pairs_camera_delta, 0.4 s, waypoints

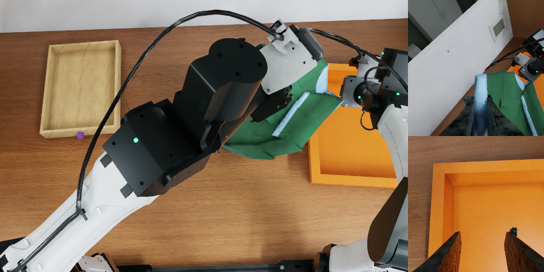R 363 -118 834, 8 -29 95, 99 10 -5, 34. L 104 -117 488, 57 -59 56, 67 74 10, 12. Camera 903, -2 -37 -93

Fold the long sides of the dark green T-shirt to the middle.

R: position x=+0 y=+0 z=+0 grip=+1 | L: position x=+0 y=+28 z=-95 rotation rx=-1.4 ry=+14.3 rz=+4.5 grip=-12
